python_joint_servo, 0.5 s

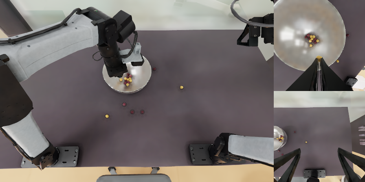R joints -14 78 99 -84 -6 -12, 279 -357 310, 47 0 -88, 0 -100 0, 98. L joints -40 109 95 -69 4 33, 290 55 127, 4 -13 -99, -96 -29 0, 8. Camera -33 -2 617, 45 -2 -89, -2 -100 1
right.servo_j([-0.236, 1.360, 1.731, -1.466, -0.111, -0.203])
right.gripper.move(0.098)
left.servo_j([-0.690, 1.907, 1.649, -1.203, 0.072, 0.581])
left.gripper.move(0.008)

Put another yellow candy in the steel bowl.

left.servo_j([-0.701, 2.072, 1.676, -1.047, 0.098, 0.575])
left.gripper.move(0.007)
